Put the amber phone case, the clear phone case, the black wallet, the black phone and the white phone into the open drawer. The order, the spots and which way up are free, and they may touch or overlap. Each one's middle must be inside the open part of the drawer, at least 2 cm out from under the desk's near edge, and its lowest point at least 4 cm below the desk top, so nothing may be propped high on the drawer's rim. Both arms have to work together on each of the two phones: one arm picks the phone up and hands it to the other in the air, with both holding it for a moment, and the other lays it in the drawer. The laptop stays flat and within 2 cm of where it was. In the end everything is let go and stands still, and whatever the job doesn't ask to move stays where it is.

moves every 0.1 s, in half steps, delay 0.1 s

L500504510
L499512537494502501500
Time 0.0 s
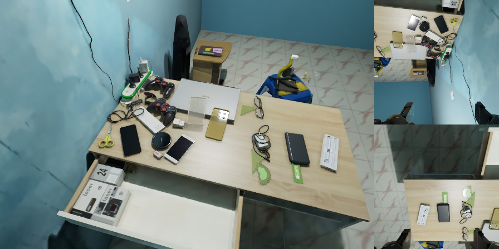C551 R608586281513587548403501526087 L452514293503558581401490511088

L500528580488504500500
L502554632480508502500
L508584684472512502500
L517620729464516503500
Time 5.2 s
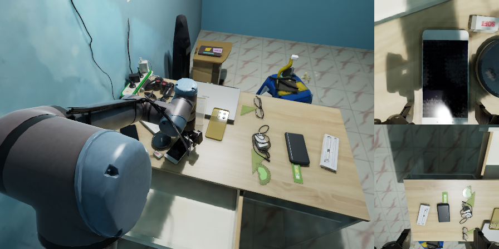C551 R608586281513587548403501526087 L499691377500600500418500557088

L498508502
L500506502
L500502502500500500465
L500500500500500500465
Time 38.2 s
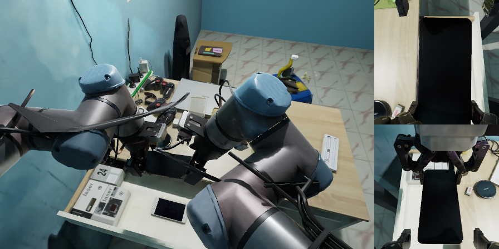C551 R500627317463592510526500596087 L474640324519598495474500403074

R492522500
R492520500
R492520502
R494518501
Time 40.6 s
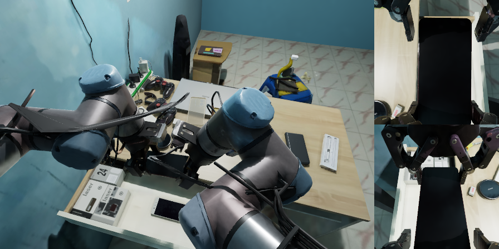C551 R497635317463592510527500596087 L474640324519598495474500403074

R500502498500502500471
hold
R500498500500500500480
R500498500500500500484
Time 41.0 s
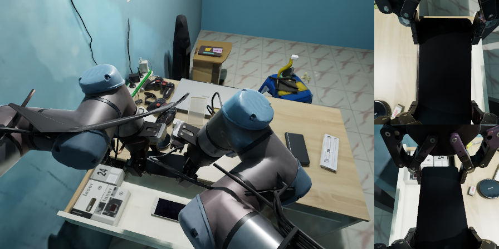C551 R497635317463592511527500596074 L474640324519598495474500403074

R500498500500500500484
R500498500500500500484
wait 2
L500500500500500500514
L500500500500500500514
L500500500500500500514
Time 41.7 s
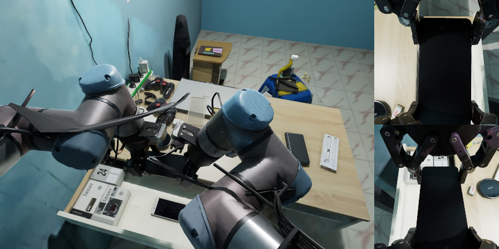C551 R497635317463592511527500596074 L474640324519598495474500403074

L500498500500500500514
L491480504500500500514
L483462505
L453438497500500502500
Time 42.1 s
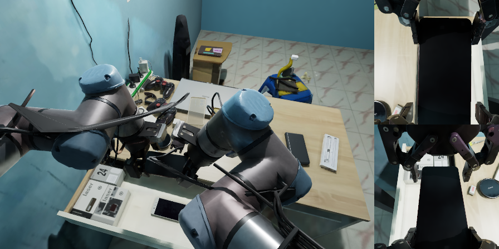C551 R497635317463592510527500596074 L474639324519598495474500403088

L429420490501500506500
L402412479502500510500
L386408470502500512500
L376408463502500512500
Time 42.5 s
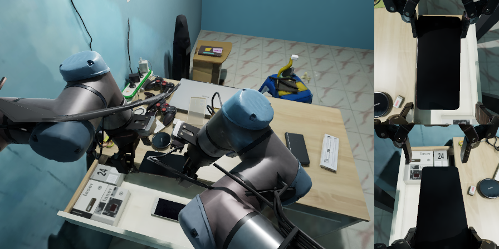C551 R497635317463592511527500596074 L465630322517598495474500403088

L372410460505500513500
L387420463504500511500
L400430469504500509500
L430452477502500508500
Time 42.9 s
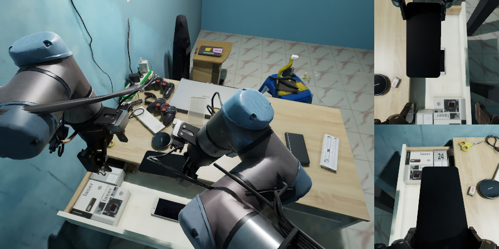C551 R497635317463592511527500596074 L451620318512599497474500403088

L456468486
L476482493
L487490496
L494494499
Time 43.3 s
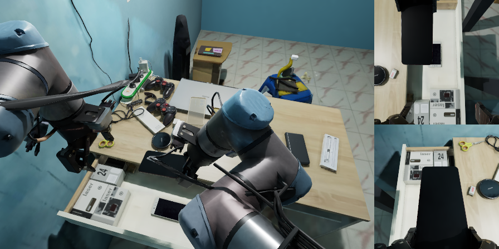C551 R497635317463592511527500596074 L445616316510599497474500403088

L496496499
hold
hold
hold
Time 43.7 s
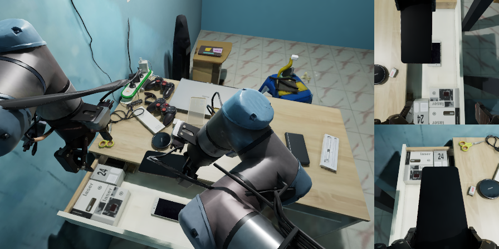C551 R497635317463592511527500596074 L445616316509600497474500403088

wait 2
R498506502
R493524505
R486550513501500504490
R479584518
R472618522502500508490
R469648520502500508490
R469672516502500510490
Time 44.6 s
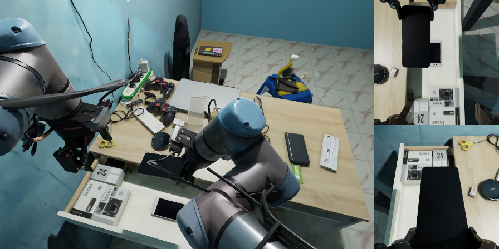C551 R494645320461591511527500596074 L445616316509600497474500403088

R473690509502500512490
R479700498502500512490
R489704484503498514490
R498700470503498514490
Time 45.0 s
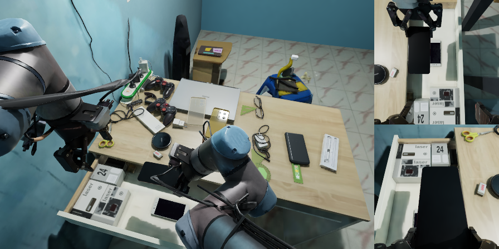C551 R491668321456589512527500596074 L445616316509600497474500403088

R506690458503498514490
R515676450502500512490
R521658443502500512490
R525636442502500510490
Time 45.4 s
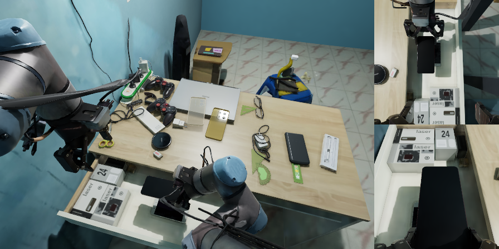C551 R491690316451586513526500597074 L445616316509600497474500403088

R526612444502500508490
R523588451502500508490
R518562460
R513540473
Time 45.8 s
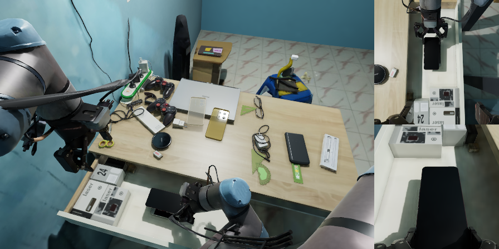C551 R494703310448584514526500597074 L445616316509600497474500403088

R507524482
R504514489
R501508494
R501506496
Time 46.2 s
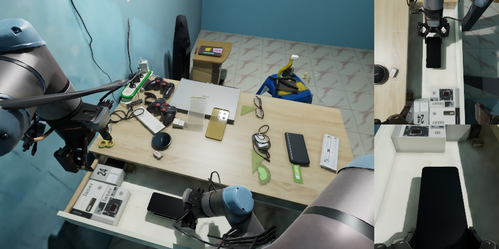C551 R495705309447584515526500597074 L445616316509600497474500403088

R502504498
hold
hold
hold
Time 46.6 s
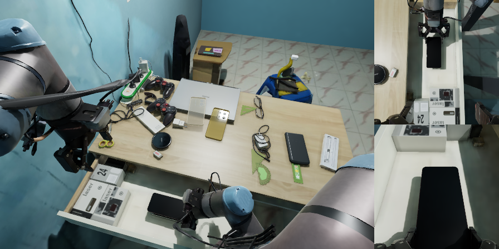C551 R495706308447584514526500597074 L445616316509600497474500403088

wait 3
R500510500
R500524500
R498530500
R498530500
R498524502
R498516502
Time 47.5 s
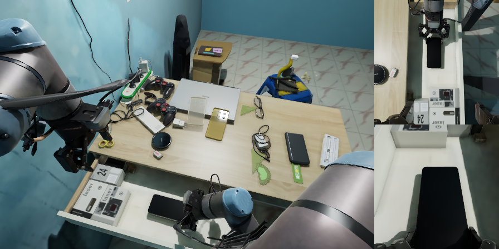C551 R495710308447584514526500596074 L445616316509600497474500403088

R498510502
R498506502500500500514
R498502502500500500514
R498500500500500500514
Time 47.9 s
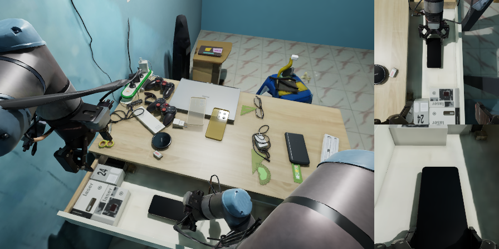C551 R495711308447584514526500596074 L445616316509600497474500403088

R500498500500500500514
R500472500500500500513
R500446500
R520410508499490496500
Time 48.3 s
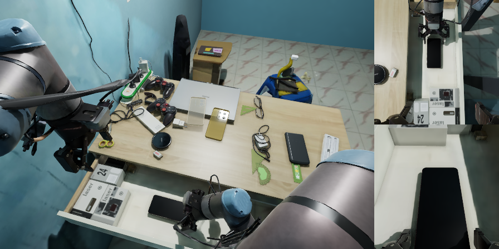C551 R495710308447584514526500596088 L445616316509600497474500403088

R540382517499482494500
R574376532498468490500
R601376547499456486500
R623382557498448482500
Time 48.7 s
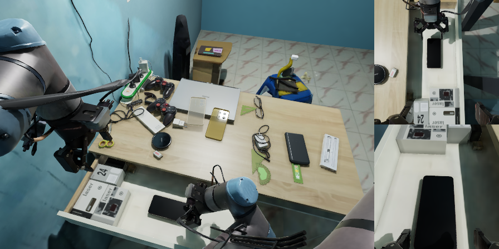C551 R501697311449586509518500598088 L445616316509600497474500403088

R601410545499456486500
R607412548499454486500
R612412551499452486500
R625404557501446484500
